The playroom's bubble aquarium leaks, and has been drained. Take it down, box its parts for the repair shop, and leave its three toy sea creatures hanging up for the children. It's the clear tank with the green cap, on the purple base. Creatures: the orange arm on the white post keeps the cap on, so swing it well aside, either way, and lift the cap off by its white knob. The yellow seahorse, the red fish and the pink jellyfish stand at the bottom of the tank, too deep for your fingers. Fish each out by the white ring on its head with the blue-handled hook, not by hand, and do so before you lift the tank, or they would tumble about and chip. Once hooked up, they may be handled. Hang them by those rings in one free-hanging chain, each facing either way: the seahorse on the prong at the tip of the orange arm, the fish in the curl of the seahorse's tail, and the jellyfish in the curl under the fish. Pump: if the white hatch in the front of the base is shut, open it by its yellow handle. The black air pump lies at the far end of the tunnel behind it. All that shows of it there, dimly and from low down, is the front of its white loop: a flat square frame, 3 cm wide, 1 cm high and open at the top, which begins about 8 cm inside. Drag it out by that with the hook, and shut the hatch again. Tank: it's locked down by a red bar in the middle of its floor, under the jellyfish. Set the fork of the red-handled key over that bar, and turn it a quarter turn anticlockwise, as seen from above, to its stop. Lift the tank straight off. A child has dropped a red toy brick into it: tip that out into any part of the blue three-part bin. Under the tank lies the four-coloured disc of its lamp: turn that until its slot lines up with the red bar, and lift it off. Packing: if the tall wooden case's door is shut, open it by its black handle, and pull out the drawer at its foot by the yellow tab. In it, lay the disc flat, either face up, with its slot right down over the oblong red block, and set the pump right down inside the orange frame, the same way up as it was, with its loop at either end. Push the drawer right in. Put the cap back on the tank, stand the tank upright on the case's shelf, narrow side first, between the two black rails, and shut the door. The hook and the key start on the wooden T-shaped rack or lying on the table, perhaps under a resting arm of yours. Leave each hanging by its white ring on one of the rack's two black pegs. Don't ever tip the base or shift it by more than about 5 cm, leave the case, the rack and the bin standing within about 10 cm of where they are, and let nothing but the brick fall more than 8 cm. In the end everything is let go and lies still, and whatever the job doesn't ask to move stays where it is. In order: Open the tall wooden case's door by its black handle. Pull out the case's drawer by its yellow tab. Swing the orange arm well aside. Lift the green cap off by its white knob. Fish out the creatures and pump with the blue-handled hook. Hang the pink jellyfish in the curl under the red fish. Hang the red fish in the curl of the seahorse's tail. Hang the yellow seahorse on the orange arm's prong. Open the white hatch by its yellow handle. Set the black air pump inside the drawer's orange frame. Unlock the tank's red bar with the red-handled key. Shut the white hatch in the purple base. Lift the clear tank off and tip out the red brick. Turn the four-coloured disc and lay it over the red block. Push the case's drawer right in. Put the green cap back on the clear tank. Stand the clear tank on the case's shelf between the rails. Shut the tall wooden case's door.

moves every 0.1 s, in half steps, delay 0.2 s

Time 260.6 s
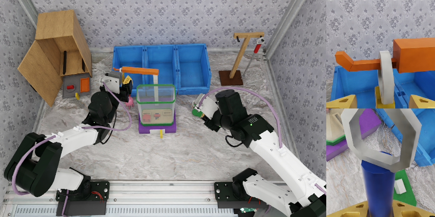C561 R538688351467573560558465574016 L459676386524500597597500476041

R493480505505498503490 L489524496495498504500
R493480505504498505490 L490520497495498504500
R491480504504498505490 L492510498
R491480504505498503490 L496504500
R491480504505498503490 L497504501
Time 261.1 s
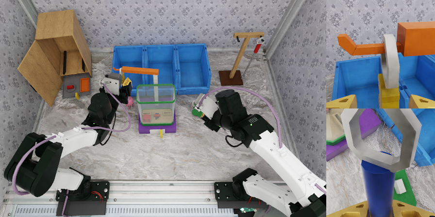C561 R538688351467573560558465574016 L458679385523503597597501476041

R491480504505498503490 L498504499
R491480504504498505490 L498504499
R493480505504498505490 L498504499
R493480505504498505490 L498504499
R491480504505498503490 L498504499
R491480504505498503490 L498504499
R491480504505498503490 L498504499
R493480505504498505490 L498504499
R491480504504498505490
R491480504504498505490 L489516475494496503500
R491480504505498503490 L479532452489494508500
R491480504505498503490 L478532446487492507500
R491480504505498503490 L477508443494492503500
R493480505504498505490 L485496446
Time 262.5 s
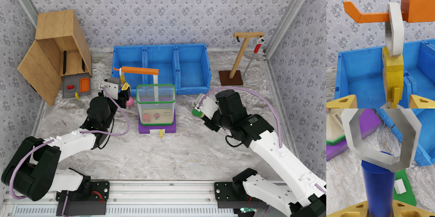C561 R538688351467573560558465574016 L455684380522509597597503478041

R493482505504498505490 L486498444
R491480504504498505490 L490494453501496498500
R491480504505498503490 L491494463503498499500
R491480504505498503490 L493494471
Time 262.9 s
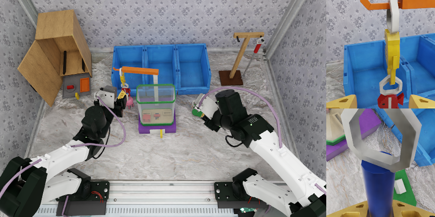C561 R538688351467573560558465574016 L453683372522508597597503478041

R491480504505498503490 L495490476504498497500
R493480505504498505490 L497490480
R493480505504498505490 L500482491505498496500
R491480504504498505490 L503474499506500497500
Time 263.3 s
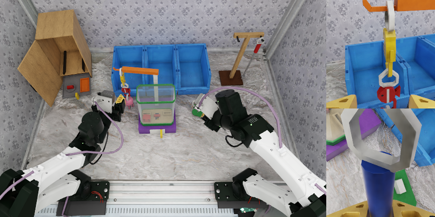C561 R538688351467573560558465574016 L452682368523506597597503477041

R491480504505498503490 L503476502505500496500
R491480504505498503490 L503476502505500496500
R491480504505498503490 L502476501505498496500
R493482505504498505490 L502476501505498496500
R493480505504498505490 L502476501505498496500
R491480504504498505490 L502476501505500496500
R491480504505498503490 L502476501505500496500
R491480504505498503490 L502476501505500496500
R491482504505498503490 L502476501505498496500
R493480505504498505490 L503476502506498497500
R493480505504498505490 L502476501505498496500
R491480504504498505490 L502476501505500496500
R491480504505498503490 L503476502505500496500
R491480504505498503490 L493498484490494501500
R493480505505498503490 L482522467475490507500
R493480505504498505490 L473524441466486511500
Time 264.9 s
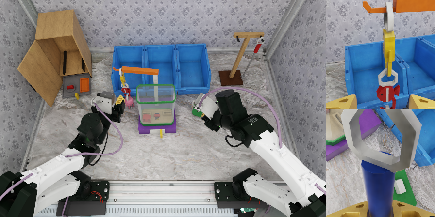C561 R538688351467573560558465574016 L452682367523507597597503477041

R491480504504498505490 L465526428461482512500
R491480504505498503490 L469520448467484509500
R491480504505498503490 L461518451470476504495
R491480504505498503490 L453518448469470501495
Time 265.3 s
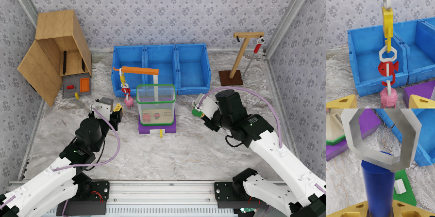C561 R538688351467573560558465574016 L450684358521519596597505478041

R491480504504498505490 L487506438476478493490
R493480505504498505490 L515484437486484483493
R493480505504498505490 L524478449492488482500
R491480504505498503490 L529492468495488484500
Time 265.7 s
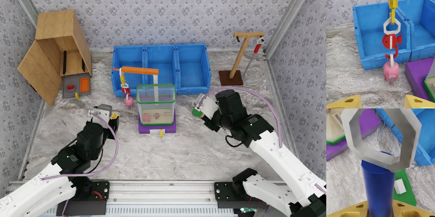C561 R538688351467573560558465574016 L450688349516532593598504481032

R491480504505498503490 L537504484497486485500
R491480504505498503490 L553510486498490483500
R493480505504498505490 L546500491501490482500
R491480504504498505490 L550492496504490477500
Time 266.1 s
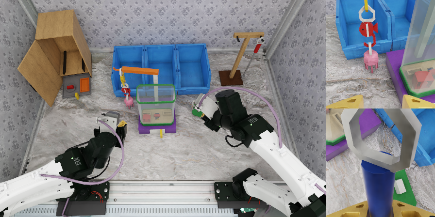C561 R538688351467573560558465574016 L458691342520537591598500478030

R491480504504498505490 L558494496505490475500
R491480504505498503490 L571500492504494477500
R491480504505498503490 L559494497506492478500
R491480504505498503490 L559492497504492477500
